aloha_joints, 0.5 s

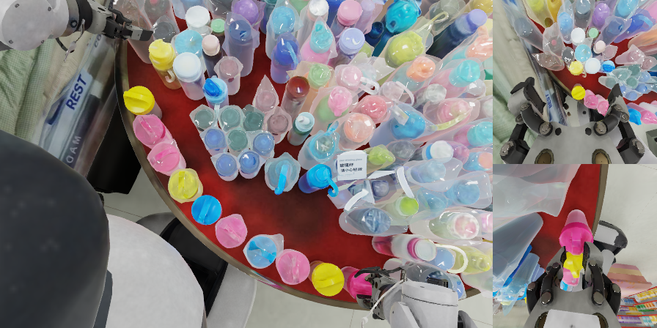R joints 101 -37 -139 -128 98 34 0, 184 -447 156, 1 0 -100, -95 -32 -1, 31. L joints 112 36 -119 -122 -40 33 -28, 457 245 353, 56 -8 -82, -15 -99 -1, 121. Camera 203 -135 944, 15 7 -99, 42 -91 0
[1.948, 0.627, -2.075, -2.131, -0.691, 0.584, -0.491, 1.00, 1.761, -0.649, -2.424, -2.239, 1.712, 0.587, 0.004, 0.26]

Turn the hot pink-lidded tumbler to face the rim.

[1.948, 0.627, -2.075, -2.131, -0.691, 0.584, -0.491, 1.00, 1.740, -0.628, -2.419, -2.233, 1.657, 0.585, 0.016, 0.00]
